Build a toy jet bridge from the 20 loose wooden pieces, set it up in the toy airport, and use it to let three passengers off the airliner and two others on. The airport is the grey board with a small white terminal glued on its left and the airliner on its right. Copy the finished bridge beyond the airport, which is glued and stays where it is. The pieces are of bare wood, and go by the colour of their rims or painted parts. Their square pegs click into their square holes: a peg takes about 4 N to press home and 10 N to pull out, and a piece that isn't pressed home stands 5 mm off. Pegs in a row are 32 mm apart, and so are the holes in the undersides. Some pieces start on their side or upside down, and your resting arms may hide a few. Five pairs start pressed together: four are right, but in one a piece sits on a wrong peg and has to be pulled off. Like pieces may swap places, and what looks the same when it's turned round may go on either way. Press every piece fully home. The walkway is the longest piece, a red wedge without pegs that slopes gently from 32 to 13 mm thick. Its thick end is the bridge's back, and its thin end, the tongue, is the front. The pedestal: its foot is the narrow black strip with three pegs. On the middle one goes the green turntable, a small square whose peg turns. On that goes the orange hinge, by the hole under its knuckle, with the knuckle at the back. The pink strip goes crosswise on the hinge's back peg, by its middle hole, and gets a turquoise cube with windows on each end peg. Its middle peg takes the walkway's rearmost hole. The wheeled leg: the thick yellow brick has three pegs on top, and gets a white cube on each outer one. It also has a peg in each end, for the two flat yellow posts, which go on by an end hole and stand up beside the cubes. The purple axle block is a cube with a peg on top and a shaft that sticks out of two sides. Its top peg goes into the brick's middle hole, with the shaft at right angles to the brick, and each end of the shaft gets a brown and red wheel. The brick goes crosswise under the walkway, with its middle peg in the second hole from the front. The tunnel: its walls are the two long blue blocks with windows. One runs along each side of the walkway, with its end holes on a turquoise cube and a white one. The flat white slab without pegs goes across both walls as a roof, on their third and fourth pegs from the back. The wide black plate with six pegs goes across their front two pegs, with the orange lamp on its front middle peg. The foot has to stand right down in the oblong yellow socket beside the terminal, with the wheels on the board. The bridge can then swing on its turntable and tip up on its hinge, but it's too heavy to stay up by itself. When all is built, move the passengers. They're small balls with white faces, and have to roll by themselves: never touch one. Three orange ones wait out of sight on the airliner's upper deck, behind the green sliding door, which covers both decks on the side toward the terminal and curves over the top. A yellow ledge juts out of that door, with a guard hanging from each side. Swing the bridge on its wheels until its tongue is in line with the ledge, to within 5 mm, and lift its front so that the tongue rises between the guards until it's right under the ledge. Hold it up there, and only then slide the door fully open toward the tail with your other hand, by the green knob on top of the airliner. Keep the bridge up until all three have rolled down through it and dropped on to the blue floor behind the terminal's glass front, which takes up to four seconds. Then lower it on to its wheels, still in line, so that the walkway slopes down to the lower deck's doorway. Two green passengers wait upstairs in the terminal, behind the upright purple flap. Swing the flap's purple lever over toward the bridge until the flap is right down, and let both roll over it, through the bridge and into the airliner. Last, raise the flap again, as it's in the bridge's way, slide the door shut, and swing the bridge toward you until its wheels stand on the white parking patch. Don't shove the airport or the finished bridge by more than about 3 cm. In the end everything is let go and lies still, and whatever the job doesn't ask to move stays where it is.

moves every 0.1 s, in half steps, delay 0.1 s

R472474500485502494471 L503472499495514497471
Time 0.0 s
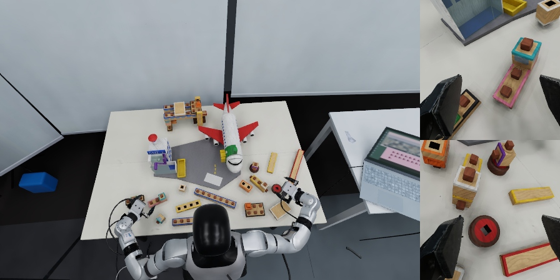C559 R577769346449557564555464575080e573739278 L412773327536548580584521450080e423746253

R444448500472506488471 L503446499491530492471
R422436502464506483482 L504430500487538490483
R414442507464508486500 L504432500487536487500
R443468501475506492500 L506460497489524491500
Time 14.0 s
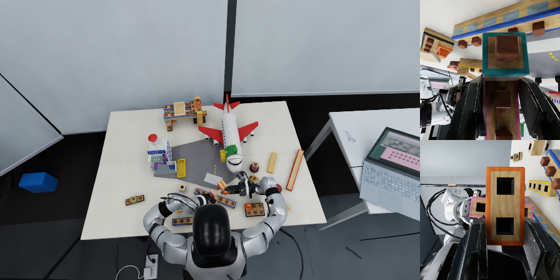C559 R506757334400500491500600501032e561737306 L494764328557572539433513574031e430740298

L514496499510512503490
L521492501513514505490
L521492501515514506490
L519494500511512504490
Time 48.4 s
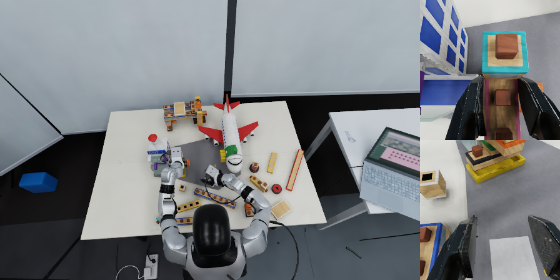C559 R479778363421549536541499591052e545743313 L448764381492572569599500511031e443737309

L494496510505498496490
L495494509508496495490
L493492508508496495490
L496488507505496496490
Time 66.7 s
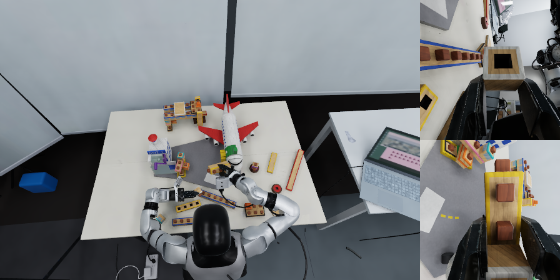C559 R499739357435542563494414551031e568721304 L477762332599514509515402488031e427744291

R476496509532478498490 L567468524477498477490e534508532
R480498507529482498490 L567466533484492479490e534512525
R476504505532482501490 L540470526493492484490
R473510503537482501490 L520480514496496491490
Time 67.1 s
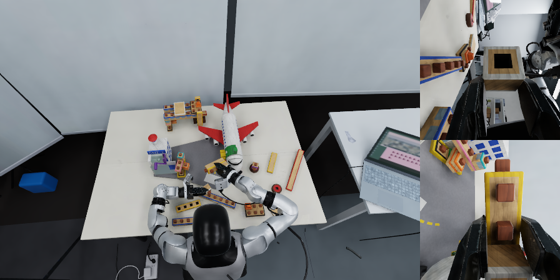C559 R495739359428531562488407533031e567724304 L488759335600504507504400501031e433746296

R467534497538484506490 L501486510
R470548492538490511490 L500486507
R477544488527494509490 L501486505
R484534488521498508490 L500486504
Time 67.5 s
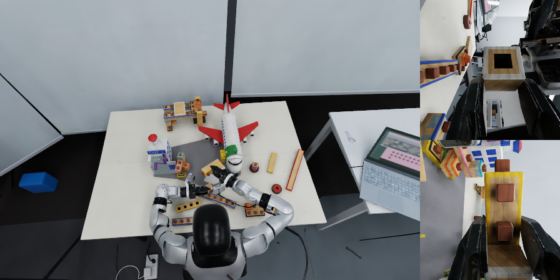C559 R490746359423516561490401514031e565731305 L489759336600503508503400503031e434746297

R487528490515500509490 L500490504
R490530489511502509490 L501494503
R492524490509502508490
R492518493508500507490
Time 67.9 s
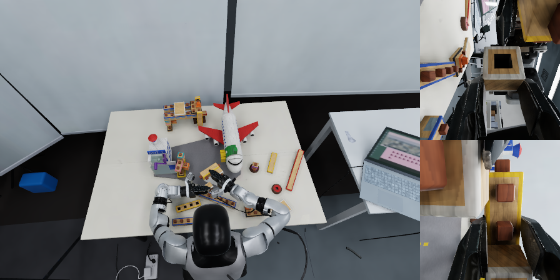C559 R488752357423508563494400505031e563737304 L489757337600502509502400502031e434746297

R491514492506500506490
R492512493506500506490
R492510490503500506490
R492510493503500506490
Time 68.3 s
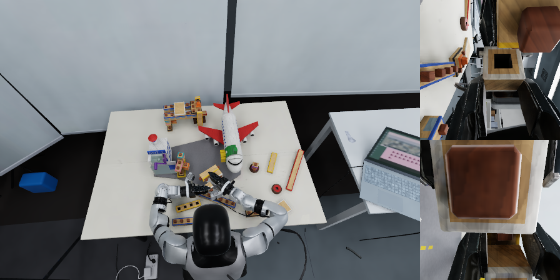C559 R488756356423504564496400502031e561740303 L489757337600502509502400502031e434746297

R492510493503500506490
R494506494
R496500495
R496496495
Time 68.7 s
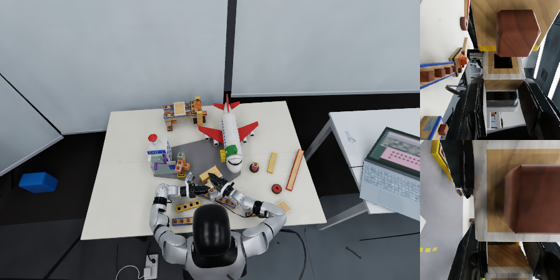C559 R487758356424502564498400500031e560742303 L489757337600502509502400502031e434746297

R494496494
R494496494
R496496495
R496496495
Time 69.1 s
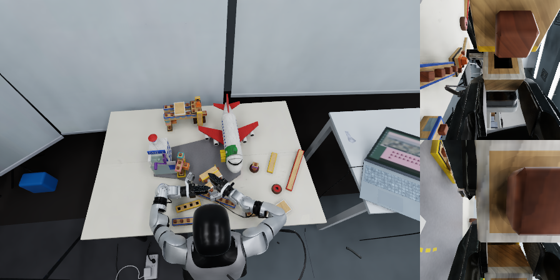C559 R487758356424501565499400500031e560742303 L489757337600502509502400502031e434746297

R498496496
R498496499
hold
Re499508495
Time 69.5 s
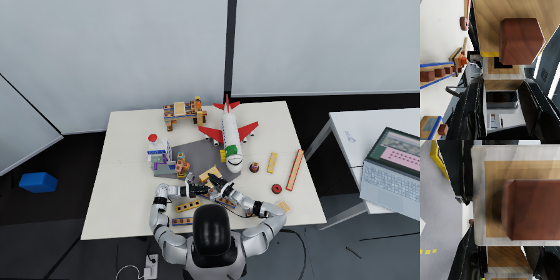C559 R487758355423501564499400500031e560742303 L489757337600502509502400502031e434746297

Re499508495
hold
hold
hold
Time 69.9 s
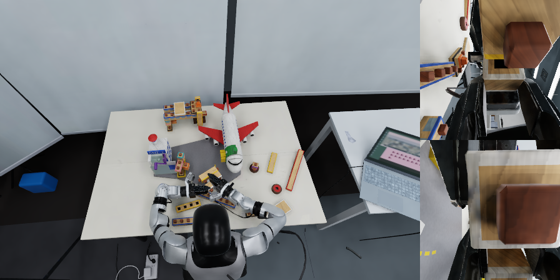C559 R487757355423500564500400500031e560743302 L489757337600502509502400502031e434746297

hold
hold
hold
hold
hold
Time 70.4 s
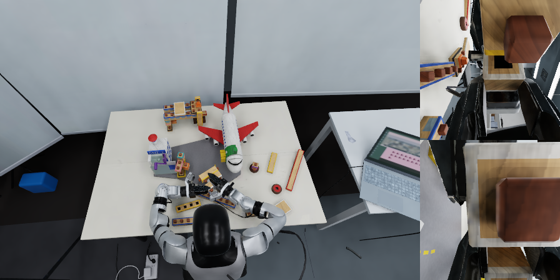C559 R487757356423500564499400500031e560743302 L489757337600502509501400502031e434746297

L500498500
L502498501501502498490
L502496501501504498490
L501500503
L497504505
L495504509499502502490
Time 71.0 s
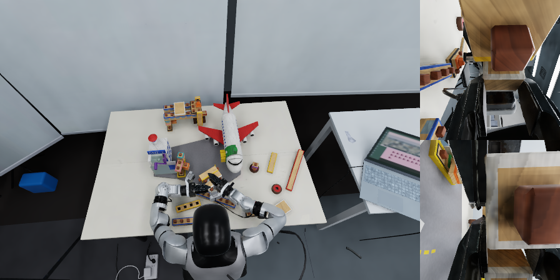C559 R487757356423501564499400500031e560743302 L490756337600500507500400501031e435745299

L492506509
L491508511
L493508508
L493508508
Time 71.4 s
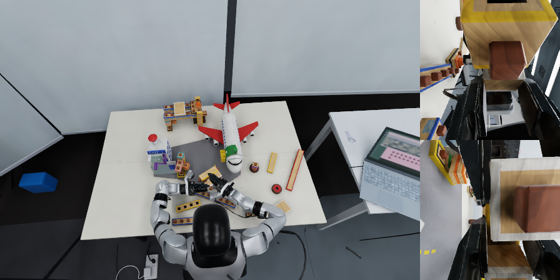C559 R487757356423501564499400500031e560743302 L489756339600499506499400501031e435743301

L495506504
L496506507
L496504507
L495504509
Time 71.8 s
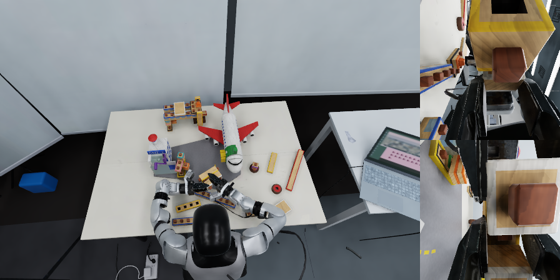C559 R487757356423501564499400500031e560743302 L488756339600500506499400502031e436742302

L494504506
L494506506
L494504506e494488503
L494506506e494488503
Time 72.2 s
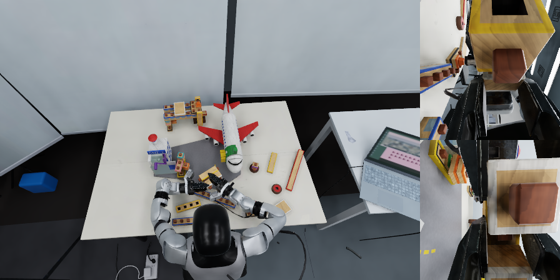C559 R487757356423501564499400500031e560743302 L488756339600499505499400502031e436741302

L494504506
L494502506
L497500505
hold
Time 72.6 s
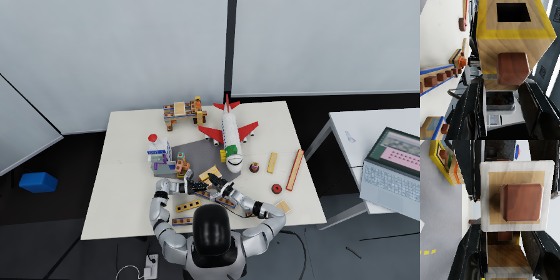C559 R487757356423501564499400500031e560743302 L488757340600501506500400502031e435740303

hold
hold
hold
R499502497 L495500504
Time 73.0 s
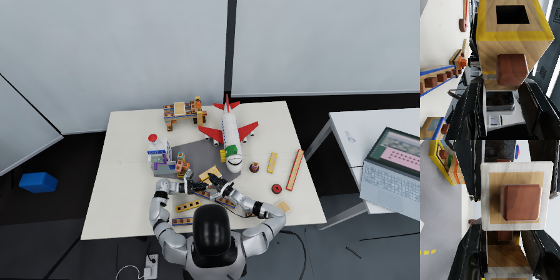C559 R487757356423500564500400500031e560743302 L488757340600501506501400502031e435740303

R499504495500498500490 L492498509502498501490
R500504493 L489500510
R498506492497496498490 L487500513
R497510489 L485500517503496502490
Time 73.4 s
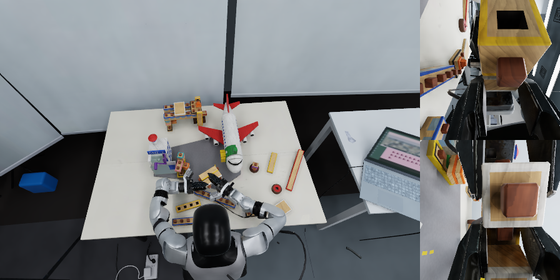C559 R487757355423499564500400499031e560743302 L487756341600501506501400502031e436739304

R497510489 L486502515
R497510489 L490500513
R497510489 L489500510504496500490
R497510489 L489500510504494500490
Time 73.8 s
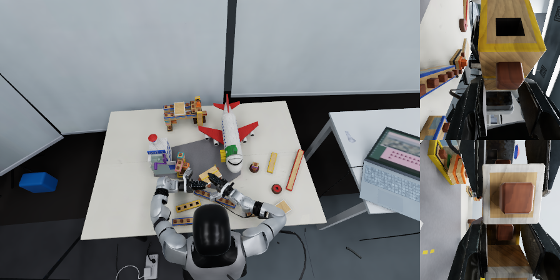C559 R487757355423500564499400500032e560743302 L486756342600501505501400502031e437738305

R497508489 L489498510504494500490
R497508489 L491498511504494500490
R497508489 L489498510504494500490
R497508489 L489498510504494500490
R497508489 L489498510504494500490
R499504495500498500490 L495500504502498501490
R501498503500500500490 L502502497500500500490
L502502497500500500521
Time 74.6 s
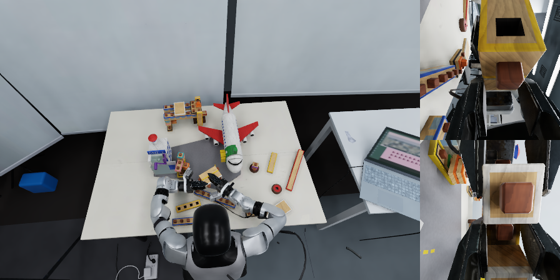C559 R487757355423500564499400500032e560743302 L486756342600501505501400502031e437738305

L501500498500500500521
L501500498500502500516
hold
L499504497
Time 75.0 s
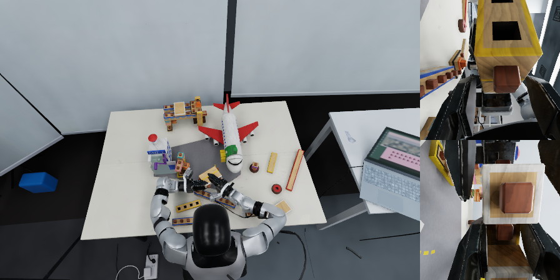C559 R487757355423500564499400500032e560743302 L487756342600500505500400501050e436738305

L499506497
L501504498
L488504497505500499500
L473502498511500497500
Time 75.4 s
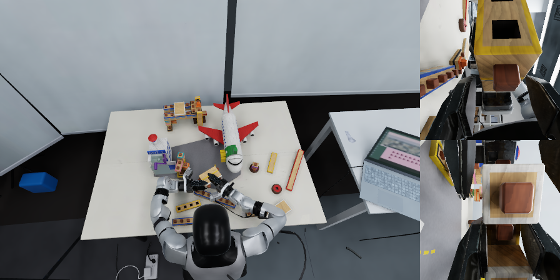C559 R487757355423501564499400500032e560743302 L486756342600500505500400501051e436738305

L458504496526498499500
L453508493534498502500
L458508489543496507500
L468508488543496509500
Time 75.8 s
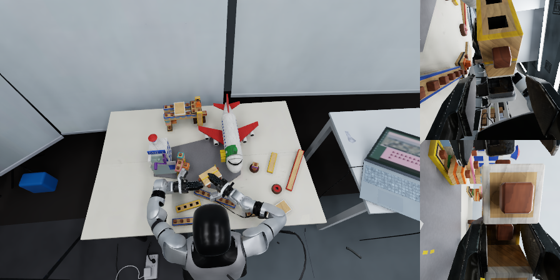C559 R487757355423500564499400500032e560743302 L479757341600499507500401487051e433738302

R498508499485500498490 L471502490545496510500
R497514501469502498490 L475494495548496510500
R494518499459500499490 L474494496548496512500
R490516497455500501490 L475492495547494514500
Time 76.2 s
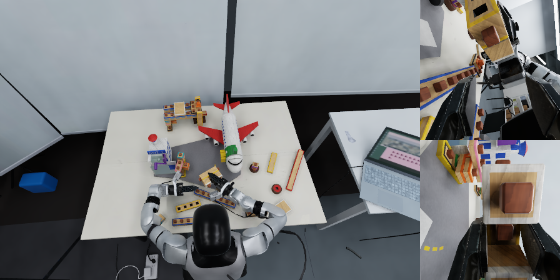C559 R487759356424509564497401510032e560742303 L474759338599503509507407464051e427739295

R491518495453498500490 L475486495547494514500
R489516491453498500490 L475484495546496516500
R488516488453496500490 L477480496548496517500
R487514483453494500490 L477480496548496517500
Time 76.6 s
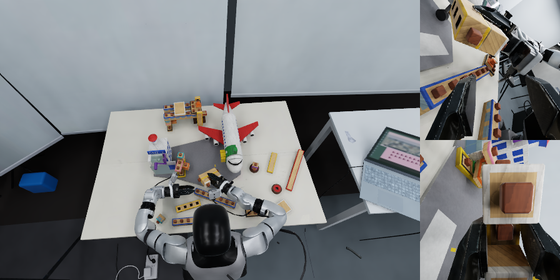C559 R486762356424526560496407536032e560741304 L470758337599509514515420442051e422738289

R484512479452492502490 L478478494546496516500
R484510476452492502490 L481476493546496516500
R482510475454492503490 L482474492547498519500
R481510473453492505490 L485472491547498519500
